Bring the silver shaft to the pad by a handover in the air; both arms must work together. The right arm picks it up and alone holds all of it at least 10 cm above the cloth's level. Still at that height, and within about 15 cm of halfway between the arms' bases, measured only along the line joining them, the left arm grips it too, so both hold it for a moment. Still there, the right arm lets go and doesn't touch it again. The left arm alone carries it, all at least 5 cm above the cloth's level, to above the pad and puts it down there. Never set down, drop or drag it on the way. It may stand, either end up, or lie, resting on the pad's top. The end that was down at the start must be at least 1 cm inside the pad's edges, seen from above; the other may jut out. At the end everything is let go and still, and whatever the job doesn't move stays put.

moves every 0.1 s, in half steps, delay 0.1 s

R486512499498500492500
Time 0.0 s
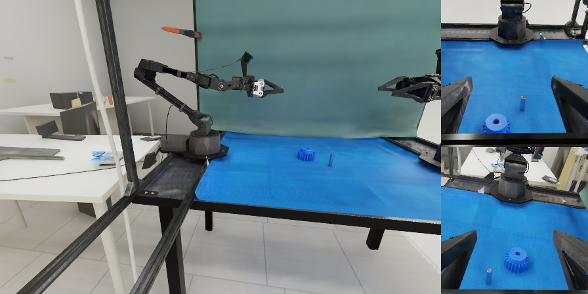C519 R639512424401504514513486598074 L555513439599509486486501401073

R472522498495498484500
R452536497492496471500
R438536496490496465500
R452522495493496476500
R452520495493498476500
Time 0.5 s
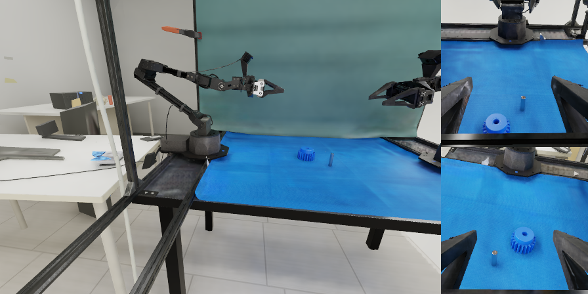C519 R632521424403523512509488599074 L555513439599509486486501401073

R446526495492498471500
R440536495490498463500
R440538495490498461500
R444534495490500461494
R446532495490500461494
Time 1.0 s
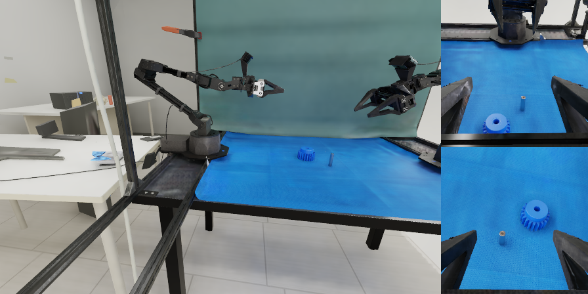C519 R621532423414550509506492599073 L555513439599509486486501401073

R450532495492500461491
R452532495492500461494
R456530496492500461492
R458528496492502461494
R462528496492504463492
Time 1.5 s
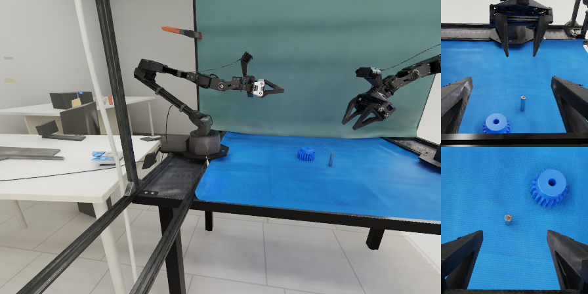C519 R613544423436576506504496600060 L555513439599509486486501401073

R464526496492504463494
R468524496494502462492
R472522494494502462494
R476520495494504464491
R480518495496502466494
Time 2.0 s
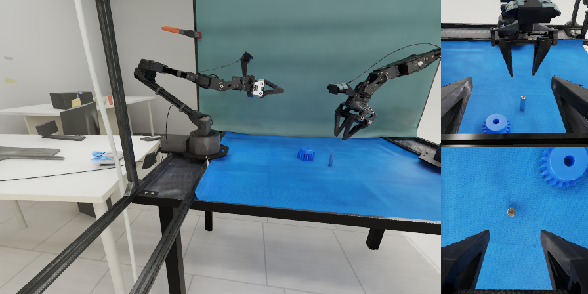C519 R608555422465594503506500600048 L555513439599509486486501401073

R484504497497502478500
R486498497497502484500
R486496497497502486500
R486494497499502486500
R488492497499502488500
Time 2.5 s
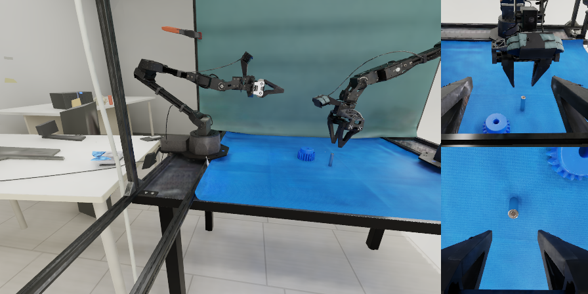C519 R608561422486599500508501600044 L555513439599509486486501401073

R490486497498502494500
R490484497498502494500
R488486497498502492500
R490488497499502490500
R490484499
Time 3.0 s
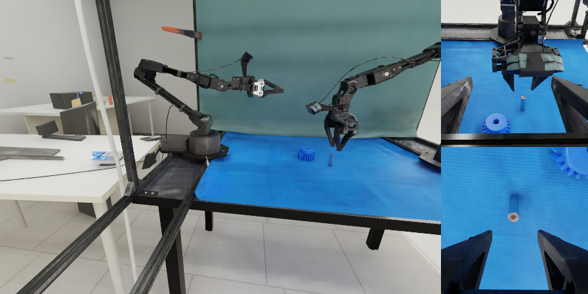C519 R608565422498600499509501600044 L555513439599509486486501401073

R490478499
R488474499502500506500
R490474499502500506500
R490474497502500506500
R490474497500500506500
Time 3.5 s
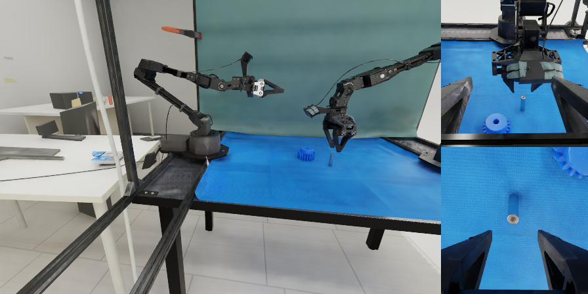C519 R608565422501600499509501600044 L555513439599509486486501401073

R492478498500500506500
R494480500
R496482500
R496486498
R498494498
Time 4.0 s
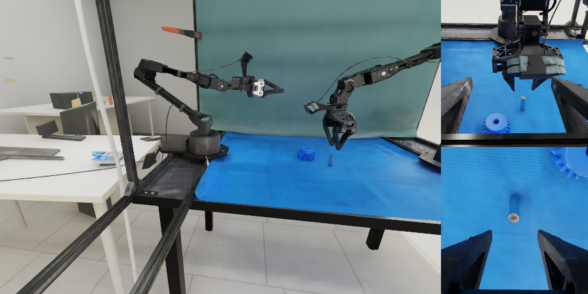C519 R607563422499600499509501600044 L555513439599509486486501401073

hold
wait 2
R496518502
R494534502
R494536502
R502544502500500496491
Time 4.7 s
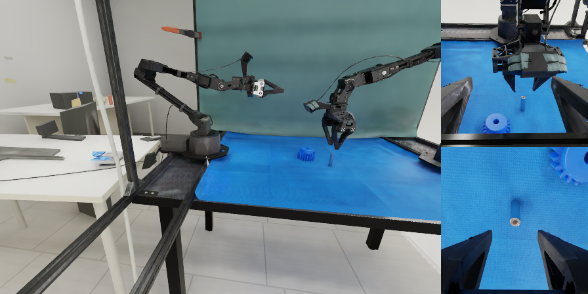C519 R605563422496600499509501600044 L555513439599509486486501401073

R508548500500500494491
R510548501500500494495
R512546501500500492500
R514544501500500492500
R514542499498500492500
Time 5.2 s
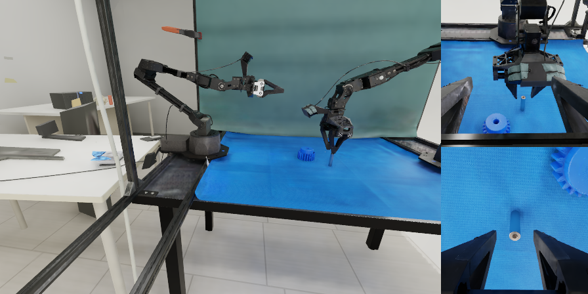C519 R604567422495600500509501600035 L555513439599509486486501401073

R514542499500500492500
R514544501500500492500
R514538499500500494500
R514532501500500494500
R514526501498500492500
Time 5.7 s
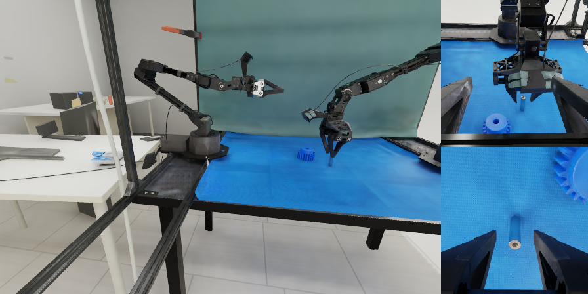C519 R603571422495600500509501600035 L555513439599509486486501401073

R514526501498500492500
R516526501498502492500
R514524503500500494500
R510518503
R508512502
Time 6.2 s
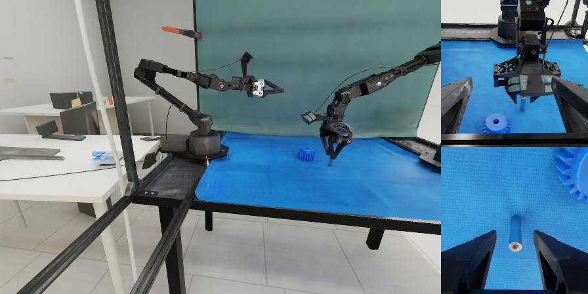C519 R605573422497600499509501600035 L555513439599509486486501401073

R504508502
R504504502
hold
hold
hold
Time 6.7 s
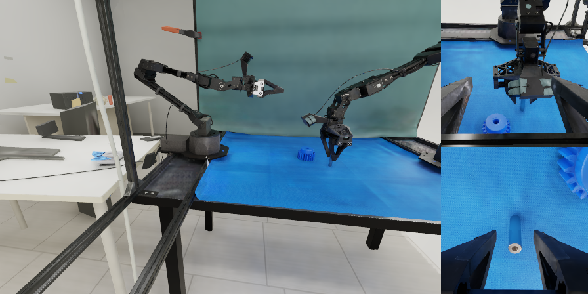C519 R605574422498600499509501600035 L555513439599509486486501401073

hold
R498498500500500500465
R498498500500500500465
R498498500500500500479
R498498500500500500489
R498498500500500500489
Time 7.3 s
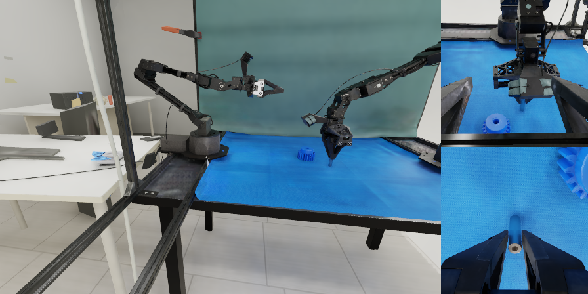C519 R606574422498600499509501600012 L555513439599509486486501401073

R498498500500500500489
R498484500 L502504500
R498468500500502502490 L504510498
R496448502501502516490 L508518498
R492432504502502530490 L510522497
R494422504504502542490 L512526497
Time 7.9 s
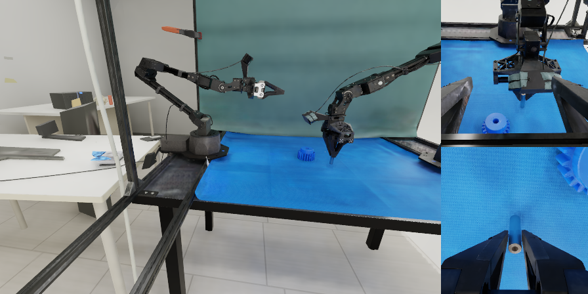C519 R606570422495600500509501600012 L556515439599509487486500401073

R498424504504502544490 L512528497500500498500
R502428506503502546490 L514530497502502496493
R502434508505502546490 L514528495502502496494
R501440510505504546490 L514528497502500498494
R501446510505504546490 L516528499
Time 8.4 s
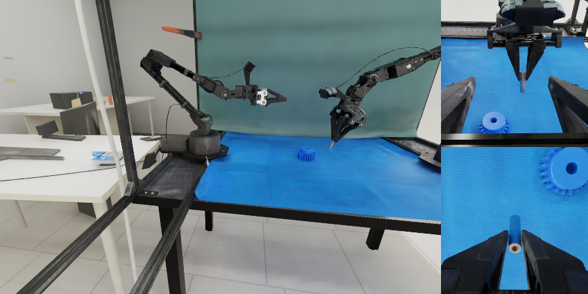C519 R605556423464593503510501600012 L559521438599508486486501401067

R499450510505504546490 L516528497500500498500
R497454512505504546490 L514528495
R495462512503504546490 L514526495500502496494
R493464514505504546490 L516526495500500496494
R491468516505504546490 L516526497500500498494
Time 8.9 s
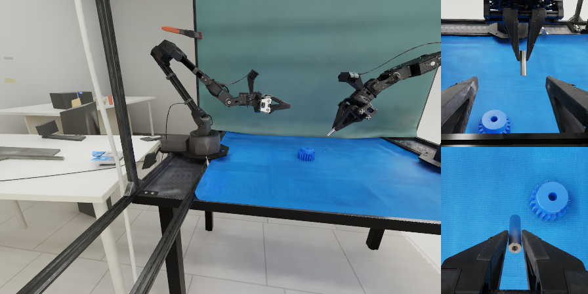C519 R603546425434575507511501599012 L563527437599507486486501401061

R489470513506504544490 L516524497
R485476515506504544490 L518522495500502496495
R481478515505502546490 L520520495
R475480515507502546490 L520518495500500494494
R471484514507504544490 L524514497500500494500
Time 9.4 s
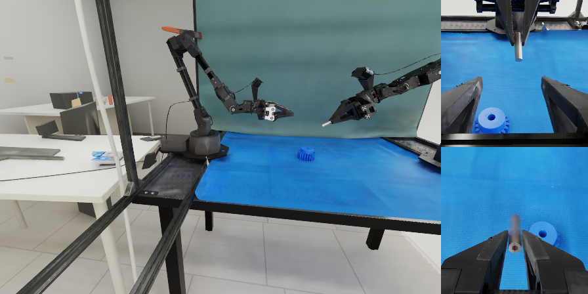C519 R599539428413548511513500599012 L567534436599506486486501401053

R467496514506504542490 L528506496500500492494
R463498514504502542490 L530504496500500492500
R463502514504502538490 L528498496500500492494
R467504512504502532490 L522496497500500494495
R473506509503502524490 L516494497
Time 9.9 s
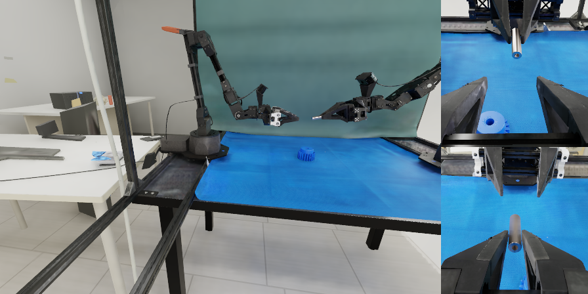C519 R591535431403517514514500599012 L572538435599504486486501401044

R478504507503500520490 L514492499
R480498505501500516490 L512490499
R480496507501500514490 L510488499502500494500
R478496505501500514490 L508490498502500494500
R478498505501502514490 L510490499
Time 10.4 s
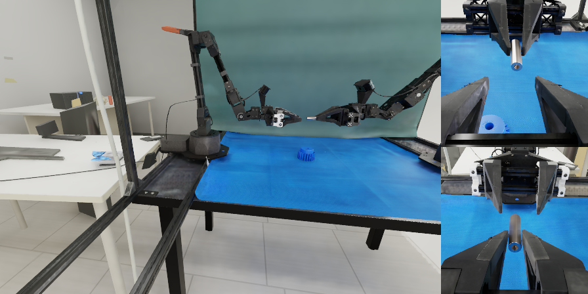C519 R587536432401505514514500599012 L574538435599504486486501401042

R480496505501500514490 L508488498
R488496503499500510490 L506488500
R494496504 L504488500
R496496502 L504490500
R496498502 L504488500
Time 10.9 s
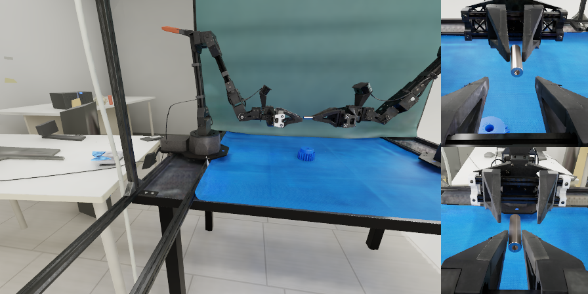C519 R584536432401499514514500599012 L575538435599503486486502401042

R496496502 L504488500
R496496502 L502490500
L500492500
L500494502
L500496502
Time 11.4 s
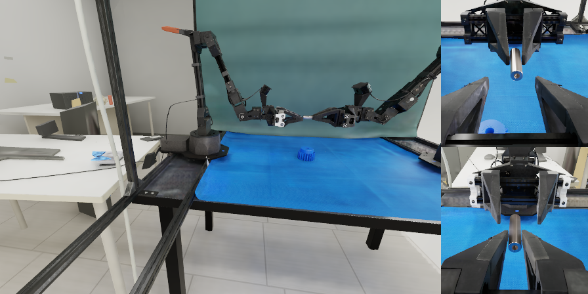C519 R584535432401498514514500599012 L575537435599502486486502401042

L500496500
hold
hold
hold
hold
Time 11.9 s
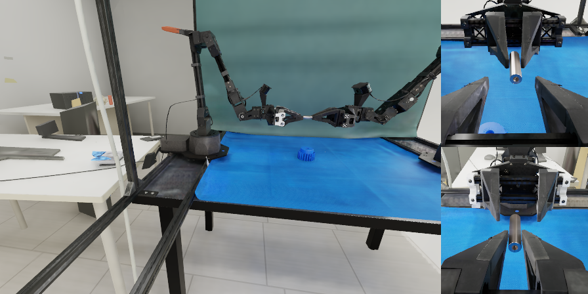C519 R584535432401498514514501599012 L575537435599501485485502401042

L510502497500500500490
L516502495500498500490
L520504493500500502495
L519504491
L512504493
L511506491500502502495
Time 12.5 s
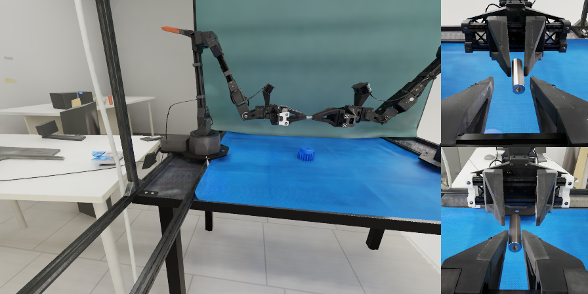C519 R584535432401498514514501599012 L578536435599501487487503401033

L513506491498500502495
L515506491
L510506493
L506506494
L502506494
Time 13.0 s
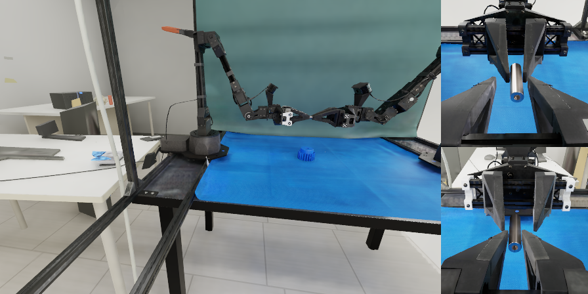C519 R584535432401498514514501599012 L581536434599501487487502401028

L500506496
L500506496
L500506494
L500504496
L500502496
hold
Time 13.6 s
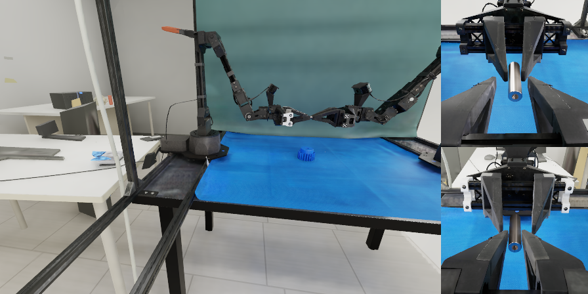C519 R584535432401498514514501599012 L581537433599502487487502401028

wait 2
L498500498500500500492
L498500496500500500492
L498502498502500500475
L498500498502500500479
L500500500502500500489
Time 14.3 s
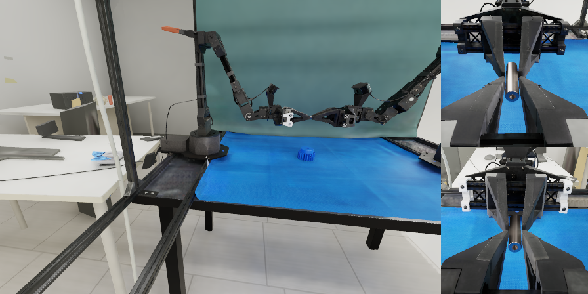C519 R584535432401498514514501599012 L581537433599502486486502401012

L500500500502500500489
L500500500500500498489
hold
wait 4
R500500502500502500519
R500500500500500500519
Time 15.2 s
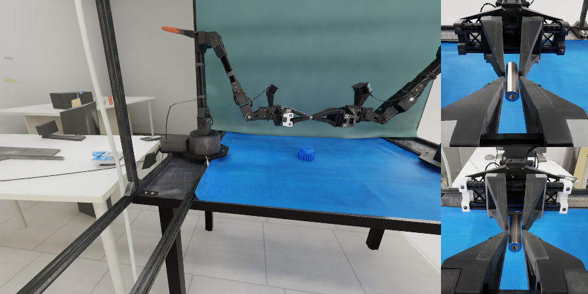C519 R584535432401498514514501599014 L581537433599501487487502401012

R500500500502500500515
hold
hold
hold
hold
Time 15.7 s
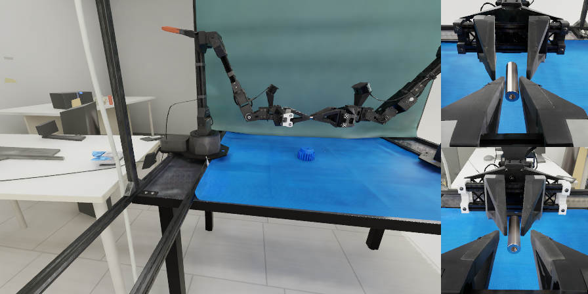C519 R584535433401498515515501599030 L581537433599501487487502401012

R508498498500500498513 L490500503502500508490
R516496497500500500513 L480500505503500516490
R532492494500500500515 L461502516506498530490
R546486493500500500509 L449506523508496541490
R555484491500500500505 L440508533509494547490
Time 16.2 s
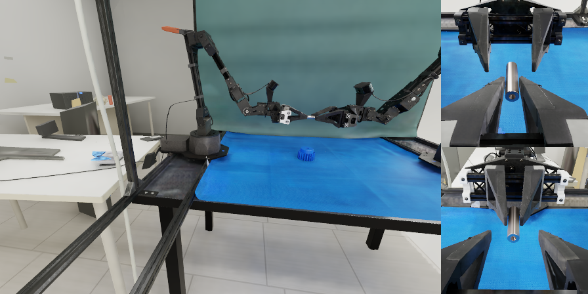C519 R586535432401498515515500599047 L578536433598513486486503401012

R559484491 L439512545509490549490
R559486491 L439514555509486549490
R557488491 L441512557509486547490
R549492491 L445504557505484546490
R542496492 L446502563507482544490
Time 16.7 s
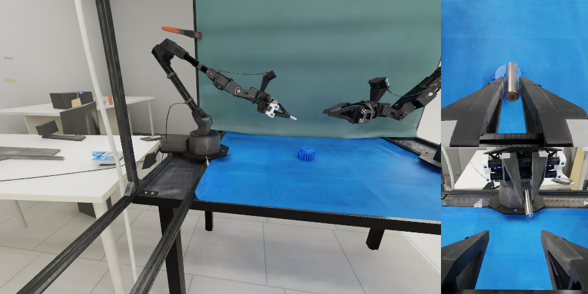C519 R596531431401497515515500599050 L564536442588546494490506401012

R528502494 L444502569513480545490
R518506495 L442500571518482543490
R510510497 L461498550510486529490
R508508496 L461498550509488527490
R508508496 L455500556508488533490
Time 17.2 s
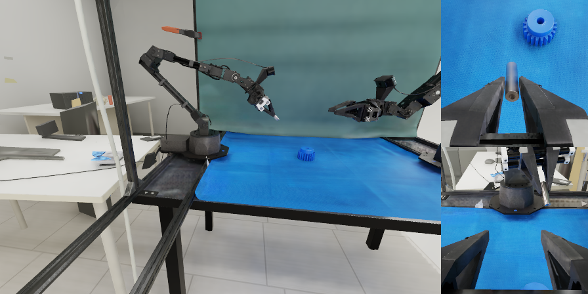C519 R600529430401497515515500599050 L552536453571570507498512401012

R508508496 L463500548504488528490
R506508496 L459498550504486528490
R502504498 L451500553504488532490
R502502498 L455500550504488528490
R500500498 L453500553502486528490
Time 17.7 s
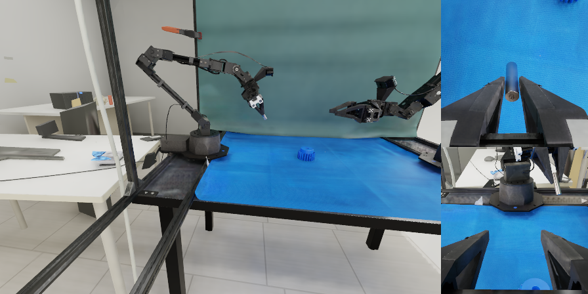C519 R601530430401498515515500599050 L542536464553583516501518402012

L447500553502490530490
L449500553502488528490
L445502553498488530490
L439504553496490532490
L435504558496490532490
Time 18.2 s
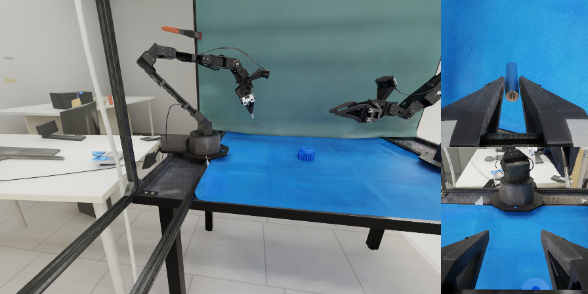C519 R601530430401498515515500599050 L531536474534592521501522402012

L431504556494490530490
L431504552492492528490
L429504550491492526490
L448502537491492518490
L446504535491492516490
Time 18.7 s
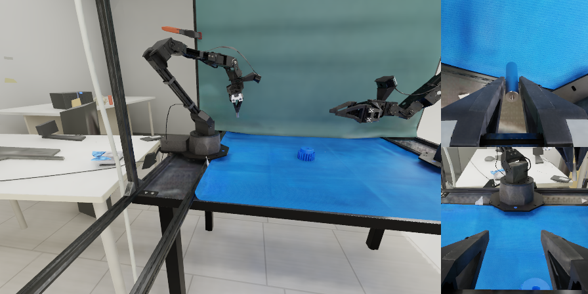C519 R601530430401498515515500599050 L517536486513597520500520402012

L440504537489494515490
L428504542487492515490
L446504533489492511490
L444504529489494509490
L438504531488498507490
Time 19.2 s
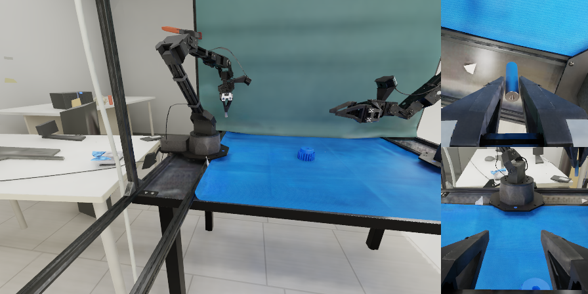C519 R601530430401498515515500599050 L505537494503599514499514401012

L424506536486494507490
L442504527490492505490
L443504525492494504490
L436506526492498502490
L420508530490494501490
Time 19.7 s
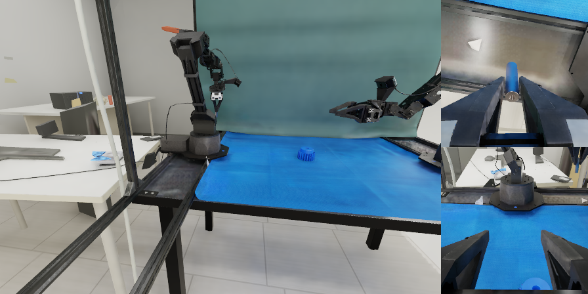C519 R601530430401498515515500599050 L492538501498600509497509400012

L441504523492492502490
L443504521494494500490
L435506524
L420508526496494498490
L439506519496492498490
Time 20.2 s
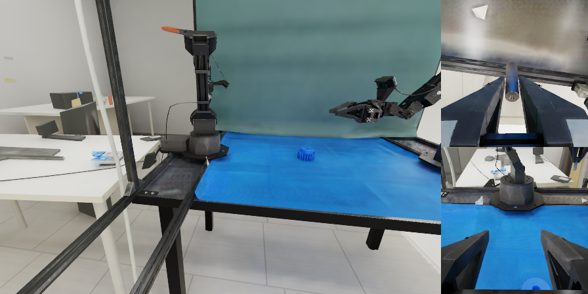C519 R601530430401498515515500599050 L477540507496600505498505400012

L441506517498494500490
L435506520
L421508524
L439506517498494498490
L437506514498494498490
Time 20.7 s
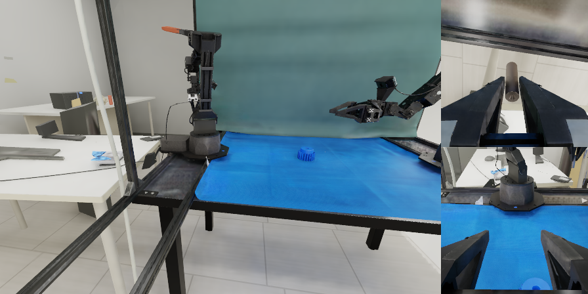C519 R601530430401498515515500599050 L463542512496600504499504400012

L431506516
L419508519
L439504513498494498490
L439506513
L433506516
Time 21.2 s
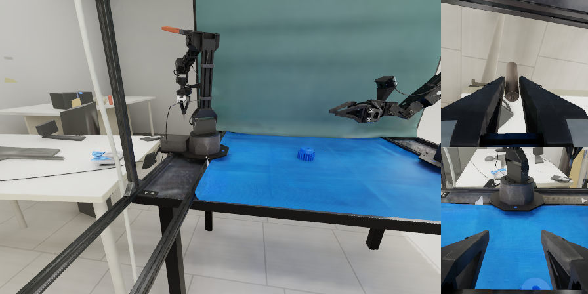C519 R601530430401498515515500599050 L449544516496600504499504400012

L419508517
L437506510
L439506511
L433506514
L421508516
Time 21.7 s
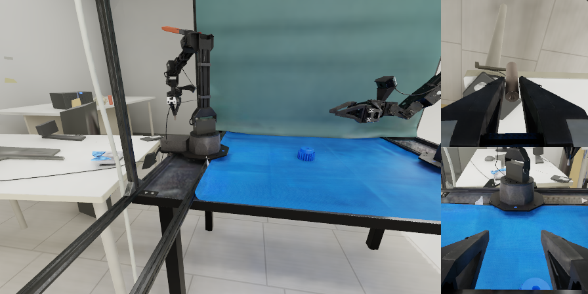C519 R601530430401498515515500599050 L435546520496600503499503400012

L437504508
L437506510
L431506514
L421508516
L440504507
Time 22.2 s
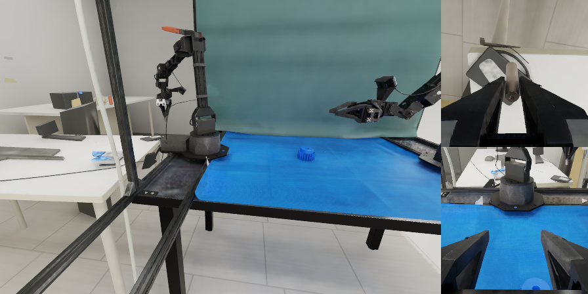C519 R601530430401498515515500599050 L420549524496600503499503400012

L439506509
L437506512
L437506510
L446502507
L460498502
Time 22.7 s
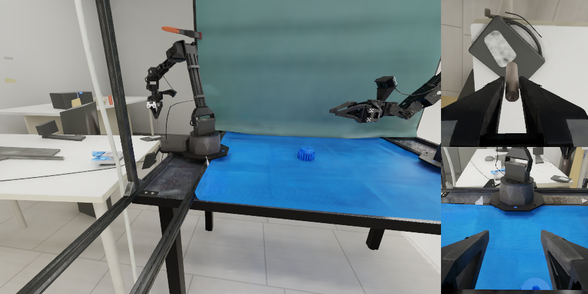C519 R601530430401498515515500599050 L407552528496600503499503400012

L468498500
L474500501
L476498499
L478496499
L480496497
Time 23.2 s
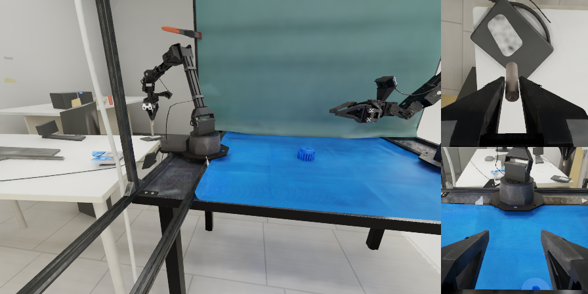C519 R601530430401498515515500599050 L401555530496600503499503400012

L480494497
L482496497
L482494497
L488492493
L492488492
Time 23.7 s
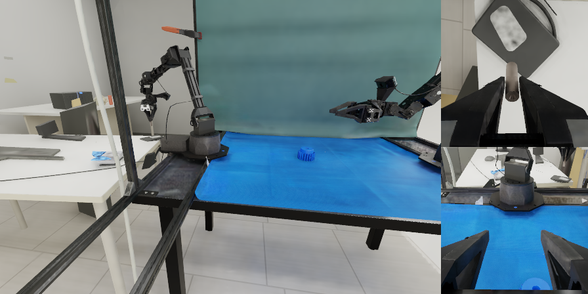C519 R601530430401498515515500599050 L398557531496600503499503400012

L494486492
L494486494
L494486494
L496486492
L496488492
L498488496
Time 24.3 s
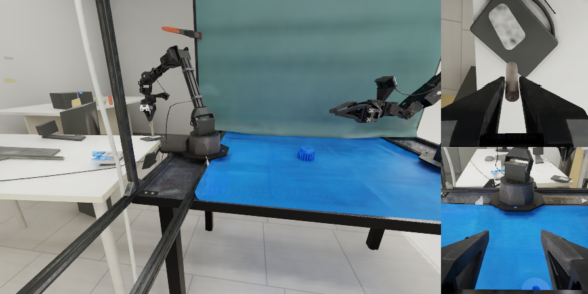C519 R601530430401498515515500599050 L397557530497600502500502400012

L498490498
L500490500
L500490502
L500494500
hold
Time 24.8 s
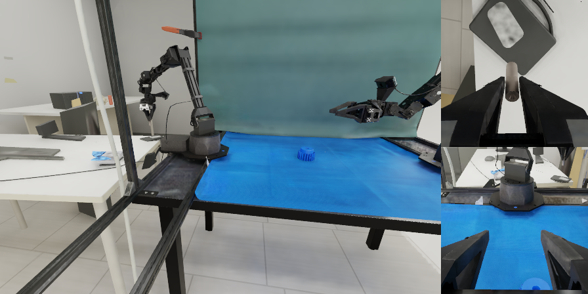C519 R601530430401498515515500599050 L397556530497600503501503400012

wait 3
L500506500
L502512498
L504516498
L506520496
L506522494
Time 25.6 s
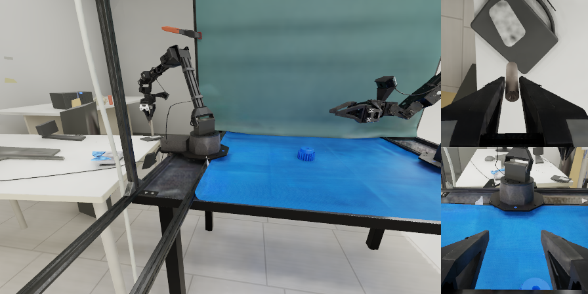C519 R601530430401498515515500599050 L397556530496600504501504400012

L508522494
L508524494
L508526494
L508526494
L508526494496500496490
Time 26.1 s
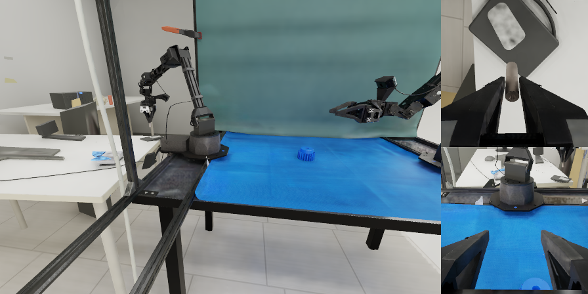C519 R601530430401498515515500599050 L397558530495600504501504400012

L508530494494500496490
L508532494494500496490
L510536495494500496490
L508538492494500496490
L510538493494500496490
